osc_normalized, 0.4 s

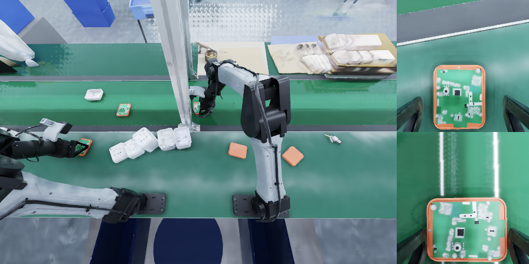R 450 -4 14, -2 42 -91, 100 1 -1, 81. L 219 542 40, 41 -8 -91, -16 -99 1, 84. Camera 52 -1 554, 42 1 -91, 2 -100 -1

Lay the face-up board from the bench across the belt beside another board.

[0.001, -0.005, 0.002, -0.007, -0.001, 0.002, -0.93, -0.007, 0.007, -0.075, -0.012, 0.010, -0.014, -0.72]
